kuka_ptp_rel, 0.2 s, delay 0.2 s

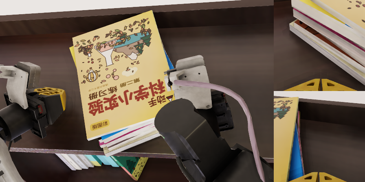R joints 52 113 118 -25 35 13, 416 171 466, 92 27 -28, 28 -96 -3, 0. L joints 45 123 139 -78 61 49, 425 442 423, 78 -45 -44, -42 -89 16, 0. Camera 3 -4 1115, 50 33 -80, 17 -94 -29

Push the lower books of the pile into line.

R: PTP_REL {A1 -0.85, A2 -0.27, A3 -0.59, A4 0.63, A5 -1.20, A6 -0.63}
L: PTP_REL {A1 -0.01, A2 0.53, A3 0.95, A4 -0.62, A5 0.17, A6 0.19}
